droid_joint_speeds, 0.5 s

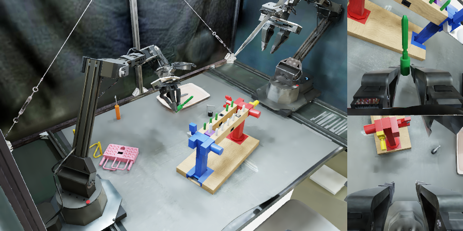R joints -1 -52 28 1 85 0, -3 -293 309, -1 46 -89, 100 0 -1, 28. L joints 31 33 -18 -40 103 89, 93 52 145, -74 6 -67, -32 84 43, 14. Camera -573 586 755, 63 -49 -60, -62 -79 0

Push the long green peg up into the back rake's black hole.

[0.00, 0.00, 0.00, 0.00, 0.00, 0.00, 0.56, -0.01, 0.17, 0.14, -0.45, -0.13, 0.64, 1.00]
